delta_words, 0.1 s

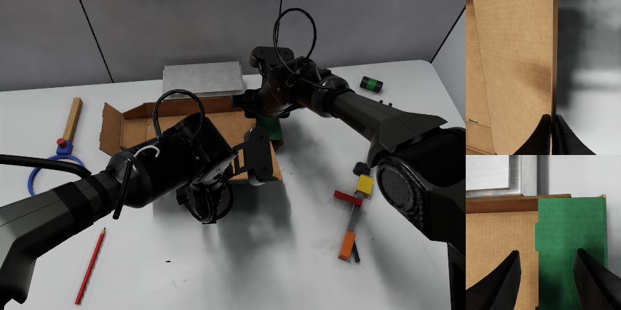R 55 605 508, -20 86 47, 98 16 12, 39. L -41 544 300, -3 94 33, 9 33 -94, 2. Camera 677, 0 84 55, 100 0 0

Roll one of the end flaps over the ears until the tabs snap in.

R right 5 down 27 near 13 tipnear 4 cw 1 tipright 2 close 1 L right 0 close 2
